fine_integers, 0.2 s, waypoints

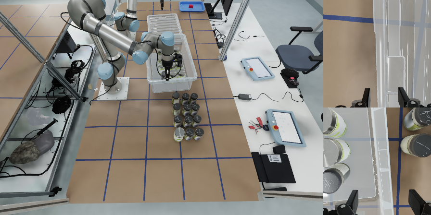R 461 -418 212, 0 0 -100, 0 -100 0, 74. L 432 801 97, 0 -1 -100, 9 -100 1, 44. Camera 427 -1133 997, -1 50 -87, 100 -1 -2
46081,-41802,21209,-31413,63,2,7404,43249,80079,9704,31309,1480,-49,4353

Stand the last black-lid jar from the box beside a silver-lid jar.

44608,-31165,19213,-31417,61,25,7412,43250,80076,9692,31310,1478,-47,4425
